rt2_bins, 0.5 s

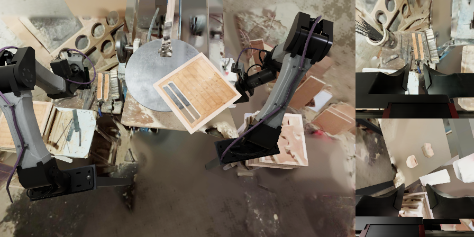R 258 -392 -176, 4 71 -70, 75 -48 -45, 64. L 477 302 -191, 69 -9 -72, -22 -97 -9, 40. Camera -64 -56 702, 29 -6 -96, -18 -98 0

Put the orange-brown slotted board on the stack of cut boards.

0 117 124 153 159 155 89 68 97 103 210 151 110 99 114
